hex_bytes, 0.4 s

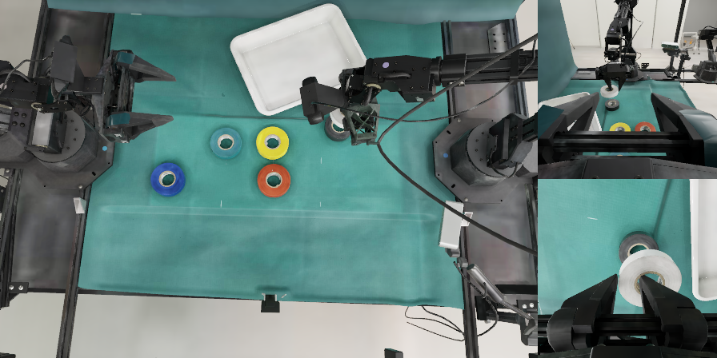R 182 845 348, 0 100 1, -14 -1 99, 25. L -166 647 306, 100 1 -2, -2 0 -100, 65. Camera 935, 1 97 25, 100 -1 0

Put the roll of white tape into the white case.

8EAA28803800800801FFF800800800800800800000
